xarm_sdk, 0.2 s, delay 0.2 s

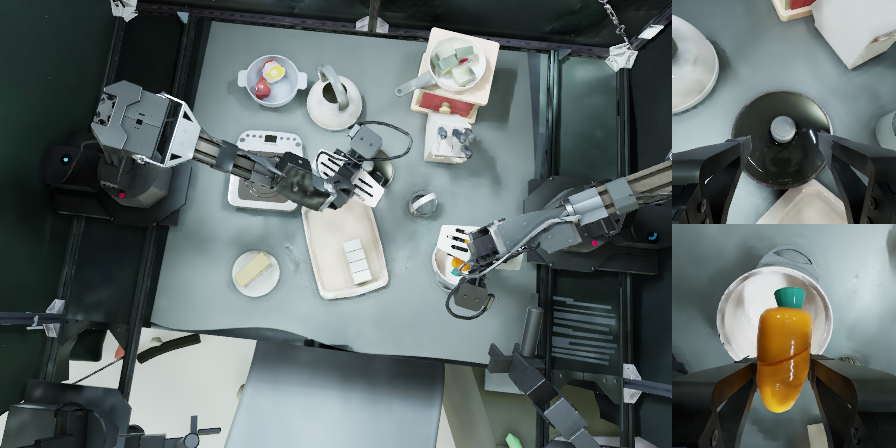R -93 -225 110, 5 0 -100, 19 98 1, 32. L 65 -10 67, 54 -34 -77, -49 -87 4, 57. Camera -262 24 1056, 20 1 -98, 10 -99 1
right.set_servo_cartesian([-92.5, -225.3, 109.5, 179.4, 3.0, 169.3])
right.set_gripper_position(435)
left.set_servo_cartesian([65.4, -10.2, 66.9, 176.8, -39.3, -27.3])
left.set_gripper_position(790)

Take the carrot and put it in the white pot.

right.set_servo_cartesian([-89.5, -234.0, 57.3, 180.1, 3.1, 169.3])
right.set_gripper_position(272)
left.set_servo_cartesian([83.2, -19.7, 46.9, 177.0, -39.4, -27.4])
left.set_gripper_position(793)
